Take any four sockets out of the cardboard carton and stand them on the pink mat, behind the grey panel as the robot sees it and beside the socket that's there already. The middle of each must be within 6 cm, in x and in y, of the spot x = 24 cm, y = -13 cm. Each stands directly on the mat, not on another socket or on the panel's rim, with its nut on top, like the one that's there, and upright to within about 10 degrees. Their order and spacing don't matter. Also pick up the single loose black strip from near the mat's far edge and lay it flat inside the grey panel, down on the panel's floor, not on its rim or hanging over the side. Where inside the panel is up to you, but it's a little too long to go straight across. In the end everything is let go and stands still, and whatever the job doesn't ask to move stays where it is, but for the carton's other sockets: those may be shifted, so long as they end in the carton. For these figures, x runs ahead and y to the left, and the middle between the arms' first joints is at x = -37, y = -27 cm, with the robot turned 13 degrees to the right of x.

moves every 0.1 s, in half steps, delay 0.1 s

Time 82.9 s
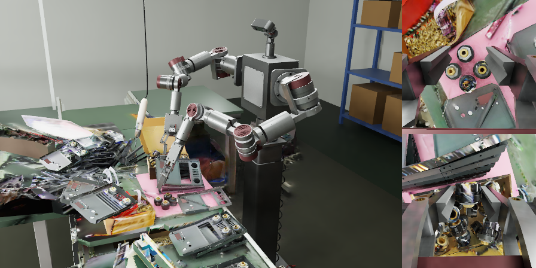C520 R461695696487596474401488505037e475616783 L455703632459590484514524596048e540635606

R504480491490524494490 L516486517474520507500
R503480489490524494490 L517486516474520507500
R503482489489526492490 L515486515475520509500
R503482489488526490490 L515486515473520509500
R503482489490528489490 L517486516473520509500
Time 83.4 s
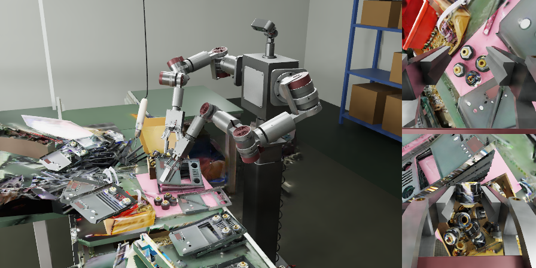C520 R462690693486594468405496530037e473616786 L459699636449581472528547584048e540637609

R504486487489528488490 L516486518473520509500
R505486484489526488490 L516486517472520508500
R503488485491526487490 L516486517472520508500
R504486482488526486490 L516484518473520509500
R505488479488524486490 L516486518473522509500
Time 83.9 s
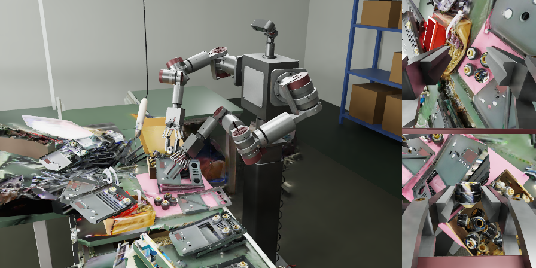C520 R463686689488592462416511554037e472617787 L464694640436568463536569563048e540639613

R503490480491522487490e499494498 L516486517472522508500
R503490480493520486490e501492497 L516486517472520508500
R502488478492520489490 L516484518473522509500
R504488478492520489490 L516484518473522509500
R505490479492518489490 L516486517472522510500
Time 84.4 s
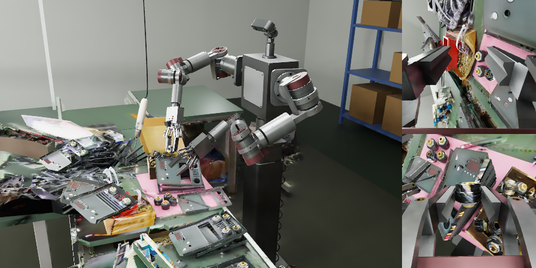C520 R464683684490590457432526568037e472618786 L468690646424552462540585535048e540641616

R504490478493516486490 L514486518472524510500
R502492478494514488490 L514484518472524510500
R504492478492516489490 L514482518472522510500
R504492478493516490490 L512482519472522508500
R504492478494514489490 L510482519472524508500
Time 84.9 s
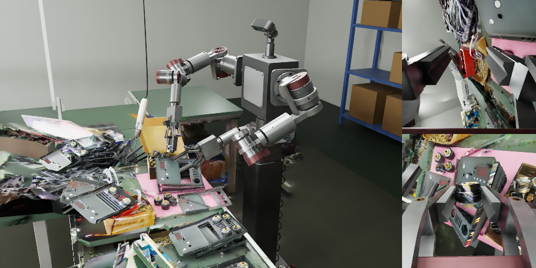C520 R464680678493587452447538576037e473618785 L472686651412535468536593503048e540642618

R505490475494512489490 L510480519473524509500
R502492478494512489490 L508480519473522509500
R503492480494512489490 L505482518475520509500
R502496487496508493490 L503488510485512506500
R502496487497506495490 L502488508489512506500
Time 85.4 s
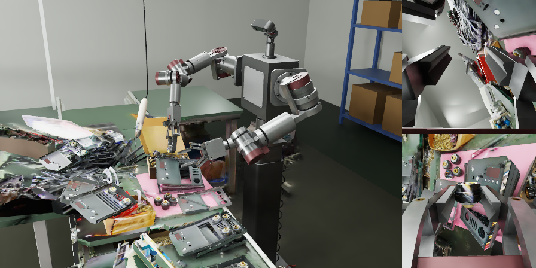C520 R465678673496585448460546579037e476618782 L474682656405522479527593474048e539641618

R501496484496508493490 L502486512485514506500
R503496485497508495490 L501486511485512506500
R502496487497506495490 L499486512487512505500
R502494487495506496490 L498486510488512504500
R501496488497506495490 L499486507490510503500
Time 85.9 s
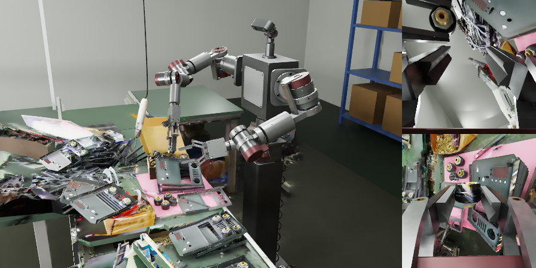C520 R465677669496584446468550580037e477617781 L474678659402516488519590460048e538639616

R500498491498504496490 L499488507490508503500e502500487
R503496489498504496490 L499490507493508504500e505504488
R502498490498504496490 L500494504495506503500
R502496490 L498494505492506502500
R501498493498504496490 L498494505494504501500
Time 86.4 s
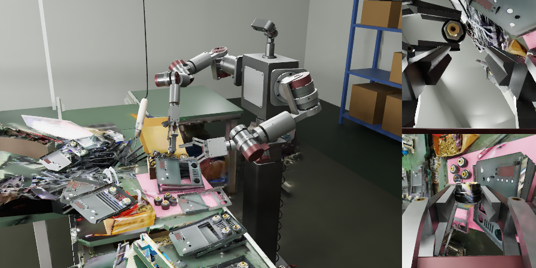C520 R466676667497583444473553580037e478617779 L474675661401512494514587452048e538638614

R501498493 L497492504496504502500
R500498496499502498490 L498492505496504502500
R502498495 L497494504496504502500e507504487
R502498495499502498490 L499496503496504502500e509506486
R500498496 L501498502
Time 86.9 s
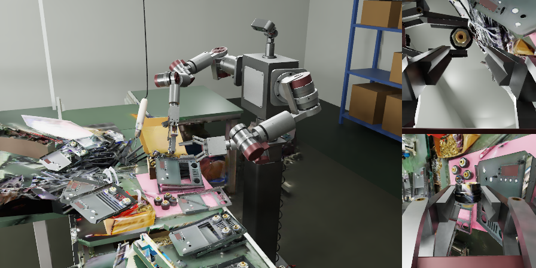C520 R466676665497582443476554580037e479616778 L474673662401511498510585448048e538636613

R500498496499502498490 L499496503497502499500
R500498496 L499496503496502500500
R503498496499502498490 L499496503496502502500
R501498497 L499496503498504501500e507504487
R500500496499502498490 L497496504e508504485
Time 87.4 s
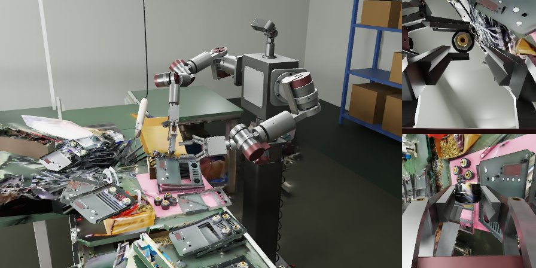C520 R466675664498582443479555580037e480616778 L474673663401510499509583445048e538636612

R502498495 L498498501498502501500
R501498497499502498490e495494503 L499496503
R500498496e496494505 L499496503496502502500
R500498496497502499490 L499496503
hold
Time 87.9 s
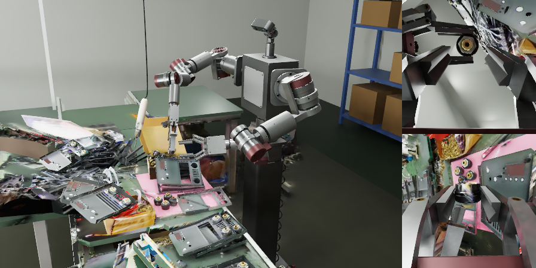C520 R465675663498582442481556580037e480615778 L473672663400509501507582444048e539636610

Le506502490
Le506504490
hold
hold
hold
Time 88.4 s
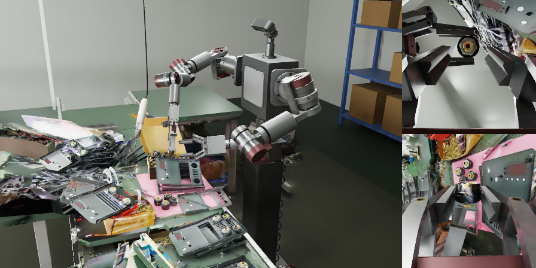C520 R466675663497581442481557580037e480615778 L473672664400509501507582443048e539637610

L490502503503496501500
L479506507505490502500
L478508509504490503500
L478506509503494501500
L478504505
L478502500
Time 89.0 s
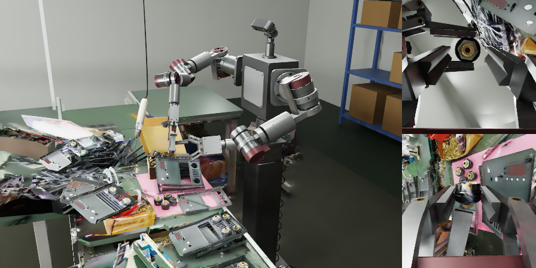C520 R465675663497581442481557580037e480615778 L468673664400508495509584446048e538638614

L481502499
L484500499
L491500500500500500460
L497500499500500500460
L499500498500500500463
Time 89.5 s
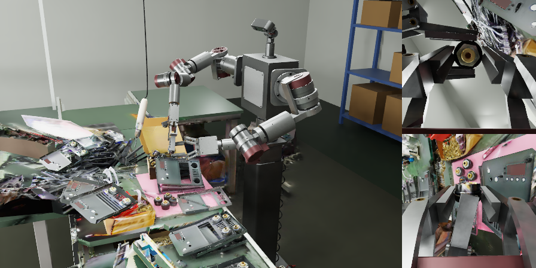C520 R465675663497581442481557580037e480615778 L464673665400508495509584446037e538637614

L500500500500500500463
L500500500500500500463
R498500501500500500514
R500500500500500500513
R500500500500500500511
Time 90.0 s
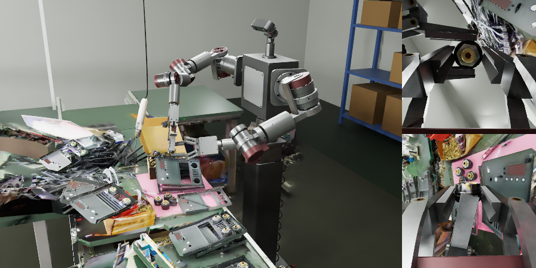C520 R465675663497581442481557580042e480615778 L464673665400508495509584446037e538637614

hold
hold
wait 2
R501492506 L501508493502498499490
R500482513 L500518487504498495490
R498478517 L501522481512492489490
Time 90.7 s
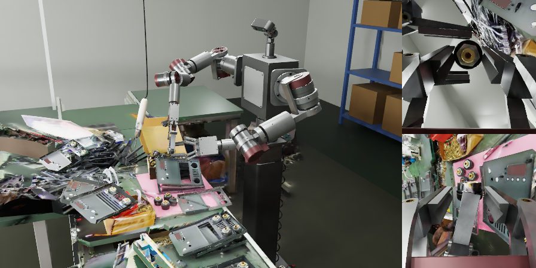C520 R466673663497581441481558580048e479615779 L464674664400509495510584447037e538637614

R496478518 L501520477518486484490
R494480519 L502520478521484480490
R491482518 L503520476523484479490
R490482519 L503520476523484479490
R490482519 L503520476521484480490
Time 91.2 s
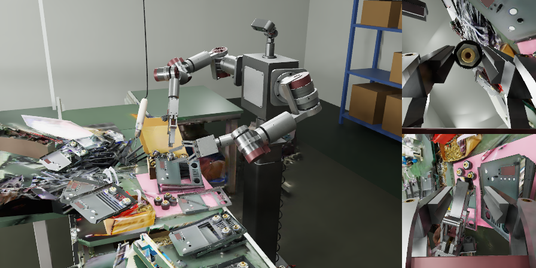C520 R465668668497581441481557580048e475615782 L464680658405526485530589465037e539637611

R488482520 L504518478521484480490
R488482520 L502518478523484479490e510502484
R488482520 L501518477523484479490e510504481
R488482520 L505520475521484480490
R488482520 L505518475519484481490
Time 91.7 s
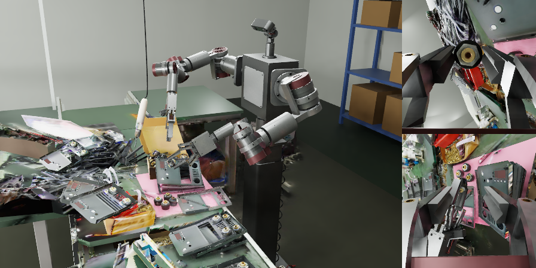C520 R462663673497581441481557580048e471614786 L465685652414548480550586489037e541636606

R490482519 L504516478521484480490
R494490510e491486509 L504516478522486482490
R496496502e496488505 L503516476520486483490
L504518473518484482490
L503516476518486484490
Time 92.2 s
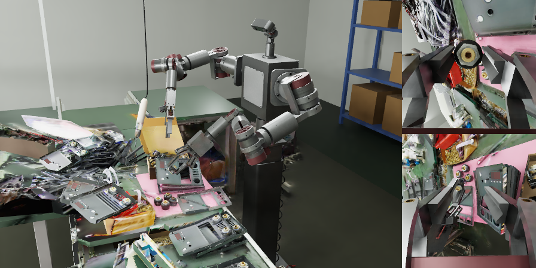C520 R461660676498581441481557580048e469612789 L467690646428566479565575513037e542633601

L504516478518486484490
L505516475518486484490
L503514476518486484490
L505514475517488484490
L504516478517488484490e512500480
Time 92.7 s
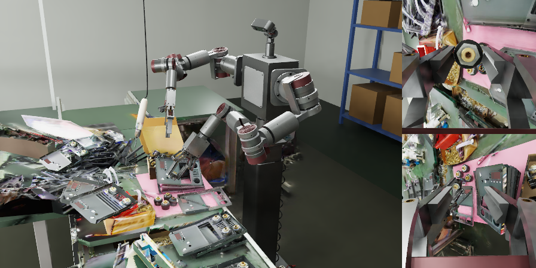C520 R461660676498581441481557580048e469612789 L468695640441579484572560533037e544631596

L505516475517486484490
L506516477518488486490
L503516476516488487490
L503516476515488485490
L504516478515490485490
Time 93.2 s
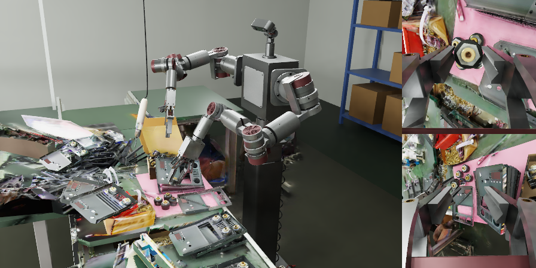C520 R461660676498581441481557580048e469612789 L469699634454588491575544549037e547629591

L506514477516490487490
L505514475514488488490
L503516476514488488490
L503514480514490488490
L502508486508494494490
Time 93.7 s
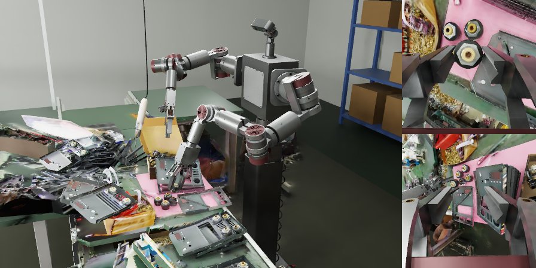C520 R461660676498581441481557580048e469612789 L470704628466594499574527561037e549628588

L501506488506496495490
L503510485510494493490
L503510485508492494490
L502510487506494495490
L502508487508496494490
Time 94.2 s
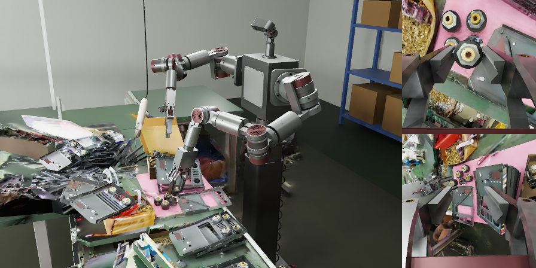C520 R461660676498581441481557580048e469612789 L471706624472596504572518567037e550628587

L501508488506496495490
L501506488504494495490
L503506492504496495490
L501506493504498495490
L501504493504498495490
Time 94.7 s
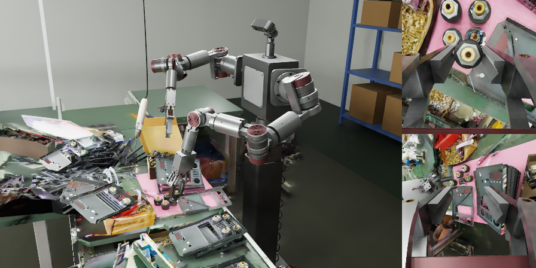C520 R461660676498581441481557580048e469612789 L472708621476597508570511570037e550628586

L502504495505496497490
L500504496
L500504496503498496490
L502504495
L500502496
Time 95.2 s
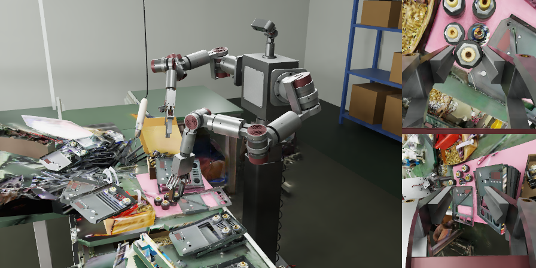C520 R461660676498581441481557580048e469612789 L472709619479597511568507573037e550628586

L501502497502498499490
L501504497
L500504496504498498490
L502502495
L501502497
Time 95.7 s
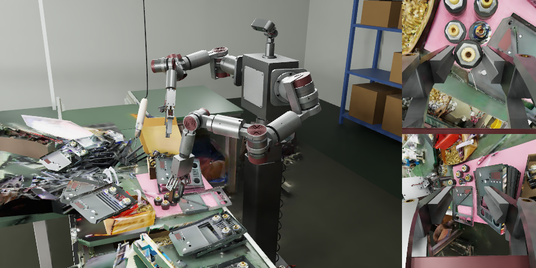C520 R461660676498581441481557580048e469612789 L472710618480597512568505574037e550627586

L501502497501500497490
L501502497503498496490
L501502497
L501504497
L500504496504500498490
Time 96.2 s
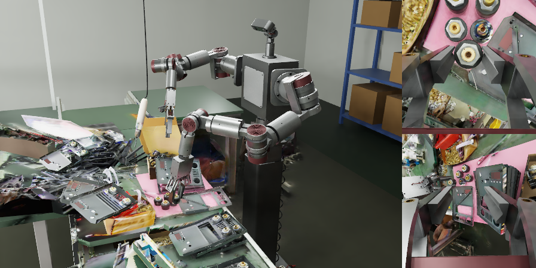C520 R461660676498581441481557580048e469612789 L472710617481597513567503574037e549627587

hold
hold
hold
hold
L499510498499500503490
L496520497500502504490
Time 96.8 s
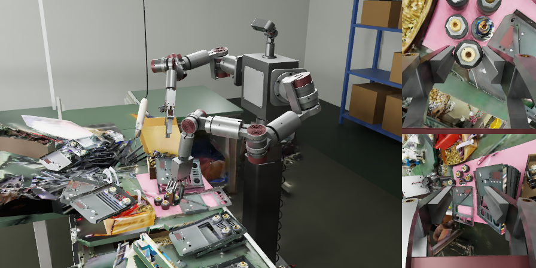C520 R461660676498581441481557580048e469612789 L472711617482597515567501574037e549628587

L500524496
L500524496
L499522498
L500520500
L502516499
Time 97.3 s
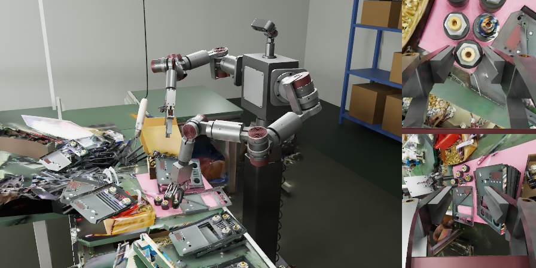C520 R461660676498581441481557580048e469612789 L471716616480597516567502574037e551630587

L502514499
L500508500498500501514
L500504500498500501514
L502502499500500500512
hold
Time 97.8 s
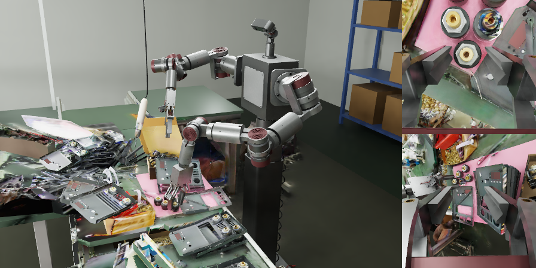C520 R461660676498581441481557580048e469612789 L471718616480597515567503574047e551631587

hold
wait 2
L500488500
L500476500
L498472501
L498472501
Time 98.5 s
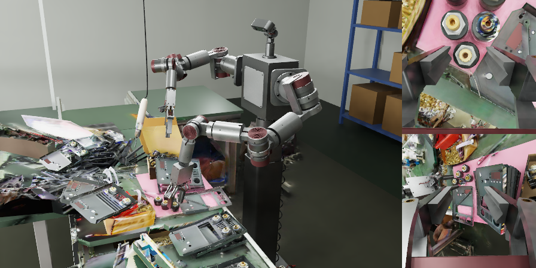C520 R461660676498581441481557580048e469612789 L471716617480597515567503574048e551630587

L500472500
L499470498
L497470499
L498472501
L500484500
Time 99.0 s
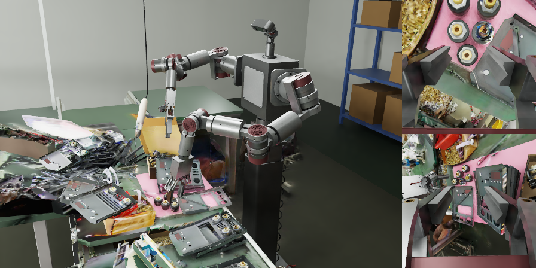C520 R461660676498581441481557580048e469612789 L471709617480597515567503574048e550627586

L499494498
hold
hold
hold
hold
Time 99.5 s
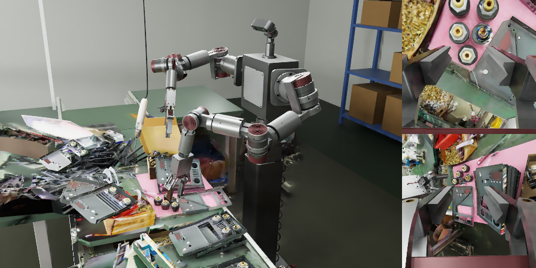C520 R461660676498581441481557580048e469612789 L471707617479597515567503574048e550627585

hold
hold
hold
hold
hold
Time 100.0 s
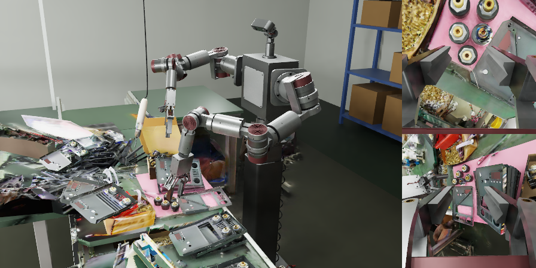C520 R461660676498581441481557580048e469612789 L471707617479597515567503574048e550627585

hold
hold
hold
hold
hold
